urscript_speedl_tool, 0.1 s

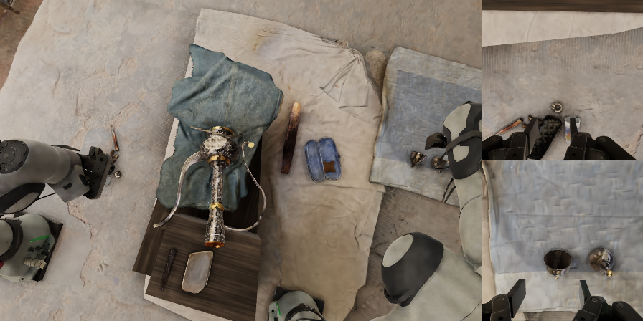R 637 907 193, 0 100 0, 96 0 -26, 65. L -430 891 112, 5 100 2, -25 3 -97, 41. Camera 1045, 0 99 17, 100 0 0

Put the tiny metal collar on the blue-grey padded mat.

speedl(in_tool([0.000, 0.000, 0.000, 0.00, 0.00, 0.00]), a=5) # right
rq_move(65) # right
speedl(in_tool([-0.025, -0.020, 0.046, 0.00, -0.03, 0.13]), a=5) # left
rq_move(139) # left
